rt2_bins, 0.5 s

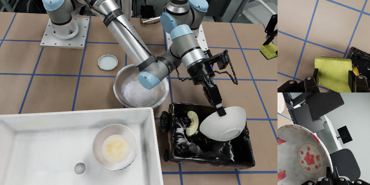R 642 315 289, 91 36 -20, 33 -33 88, 6. L 436 507 366, -1 0 -100, 94 35 -1, 47. Camera 870 18 798, -50 6 -86, 1 100 6

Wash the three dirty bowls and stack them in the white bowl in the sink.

0 166 78 141 154 191 112 255 128 128 128 128 128 128 234
